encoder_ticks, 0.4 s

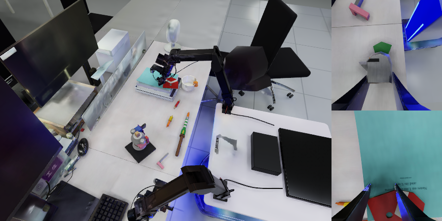R joints 1 115 105 -58 -3 10, 472 -292 120, 33 2 -94, -13 -99 -7, 52. L joints 33 116 80 -71 24 134, 295 405 29, -5 -50 -87, -99 12 -1, 46. Camera 201 627 1023, 16 -60 -79, -97 -26 0
2064,3356,3245,1387,2019,2158,52,2419,3362,2957,1237,2324,3575,46

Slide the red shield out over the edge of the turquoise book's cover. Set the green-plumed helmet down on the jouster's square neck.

2062,3382,3322,1320,2017,2155,52,2420,3358,2956,1218,2332,3573,0
